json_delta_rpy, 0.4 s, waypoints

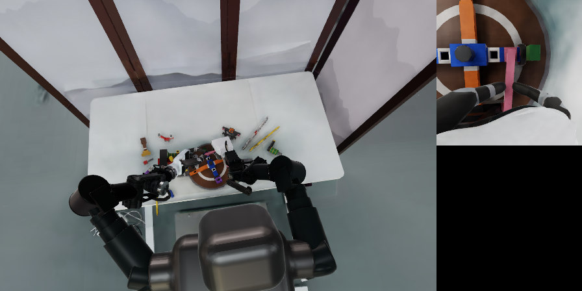R 469 21 56, -1 32 -95, 94 32 10, 8, tips -28 137 180, -34 163 189, -34 130 137, -57 133 135, -75 133 133. L 404 58 216, 22 -97 6, 84 16 -52, 25, tips 47 129 181, 54 169 189, 48 129 136, 70 130 131, 89 132 128. Camera 40 19 1244, 36 -2 -93, -8 -100 -2

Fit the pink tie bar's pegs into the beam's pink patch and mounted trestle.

{"right": {"position": {"x": -0.2, "y": 0.7, "z": -4.2}, "rotation": {"roll": 0.0, "pitch": 0.0, "yaw": 0.1}, "grip": 0.00, "thumb": {"thumb_x": 0.0, "thumb_y": -0.2, "thumb_z": 0.1}}, "left": {"position": {"x": 0.3, "y": -0.2, "z": 0.1}, "rotation": {"roll": 0.0, "pitch": -0.1, "yaw": 0.1}, "grip": 0.29, "thumb": {"thumb_x": -0.1, "thumb_y": 0.2, "thumb_z": -0.1}, "index": {"index_x": -0.1, "index_y": -0.4, "index_z": -0.1}, "ring": {"ring_x": -0.1, "ring_y": 0.0, "ring_z": -0.2}}}
